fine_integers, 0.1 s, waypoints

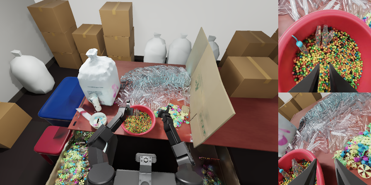R 630 -138 190, 88 26 -39, 5 -88 -48, 31. L 596 133 176, 45 -31 -84, -14 -95 27, 17. Camera -87 17 1206, 67 4 -74, 6 -100 0
62985,-13850,18953,-22817,2948,-13921,3136,59637,13308,17599,27508,-1026,6969,1676

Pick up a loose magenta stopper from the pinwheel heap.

62469,-13397,18650,-22704,3854,-13518,3180,59201,12903,20837,26636,-1438,7840,2004
